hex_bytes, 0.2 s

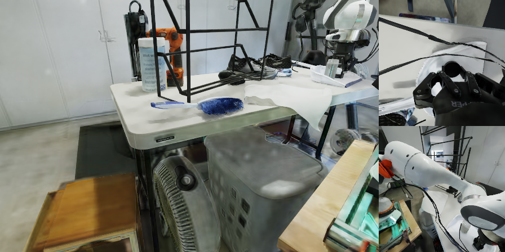R 765 238 1088, 0 100 0, 48 0 -88, 49. Camera 253, -1 43 90, 100 1 0

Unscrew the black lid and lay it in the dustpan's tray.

7FF7FB80580D8038023DB
